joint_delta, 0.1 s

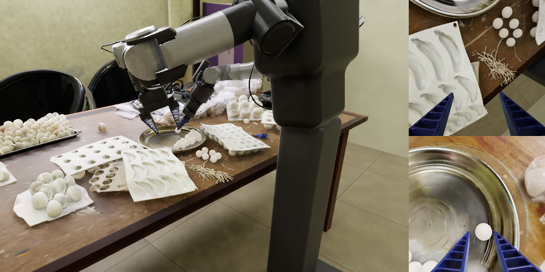R joints -56 -10 31 -49 -39 49 -103, 543 9 36, 45 40 -80, 67 -74 0, 36. L joints -44 65 -34 -94 90 95 98, 313 262 157, -22 -26 -94, -60 -72 34, 69. Camera -464 896 543, 64 -67 -38, -72 -69 0

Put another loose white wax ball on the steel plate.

R522449498341515603564501 L500500500500500500500501
